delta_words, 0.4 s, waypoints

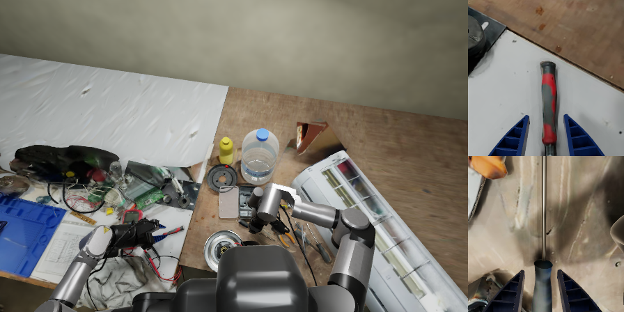R 75 1119 272, -12 99 -8, -47 -13 -87, 31. L -312 1102 247, 63 74 25, 37 1 -93, 31. Camera 1150, -1 87 49, 100 1 0

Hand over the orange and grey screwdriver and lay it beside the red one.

R left 4 down 16 near 2 tipaway 0 close 1 L left 13 up 51 near 6 tipaway 0 open 1
